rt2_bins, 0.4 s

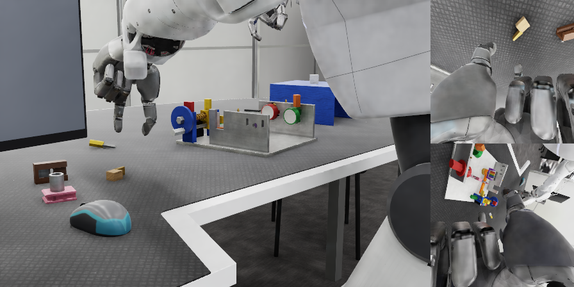R 460 -212 266, -51 41 -76, -86 -15 49, 56, tips -58 -64 198, -55 -131 199, -28 -79 94, -8 -80 88, 11 -86 81. L 362 340 89, -3 11 -99, 99 17 -1, 53, tips -55 68 193, -54 133 194, -26 85 90, -5 87 85, 13 92 75. Camera -397 926 251, 67 -72 -20, -73 -68 0

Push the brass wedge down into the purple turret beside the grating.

0 128 128 128 128 128 128 100 128 128 128 128 128 128 128 128 128 128 128 128 128 128 128 128 139 120 134 129 130 108 128 128 128 128 128 128 128 128 128 128 128 128 128 128 128
